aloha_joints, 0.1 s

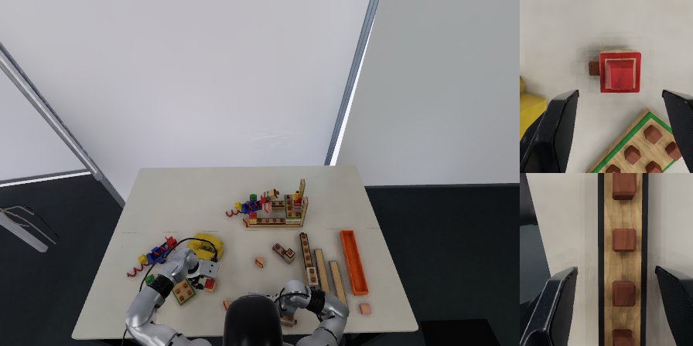R joints -50 -41 37 -38 92 90 -25, 167 -15 45, 9 47 -88, 98 -22 -2, 47. L joints -76 75 -71 2 -19 12 -75, 275 176 80, -6 -25 -97, -97 24 0, 55. Camera -64 -9 1015, 67 -3 -74, -4 -100 0
[-1.329, 1.310, -1.243, 0.030, -0.328, 0.209, -1.308, 0.66, -0.880, -0.708, 0.648, -0.663, 1.611, 1.565, -0.430, 0.57]

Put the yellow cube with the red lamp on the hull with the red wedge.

[-1.324, 1.309, -1.253, 0.031, -0.337, 0.211, -1.299, 0.68, -0.883, -0.707, 0.637, -0.667, 1.626, 1.550, -0.449, 0.58]
